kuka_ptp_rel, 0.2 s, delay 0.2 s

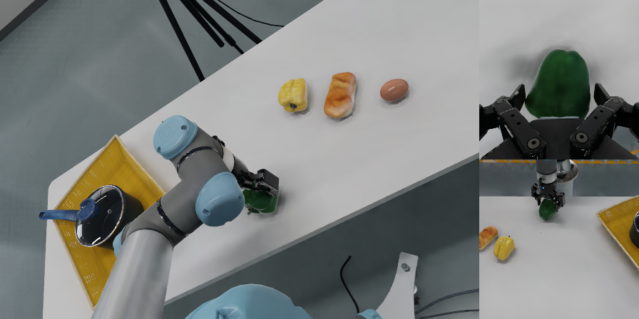R joints 135 -86 -129 -54 89 39, 377 182 46, 1 0 -100, 10 -99 0, 89. Camera 150 -250 760, 34 54 -77, 22 -84 -50

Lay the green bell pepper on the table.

PTP_REL {A1 0.00, A2 2.43, A3 3.95, A4 -6.42, A5 0.00, A6 0.00}
GRIP(89.0)
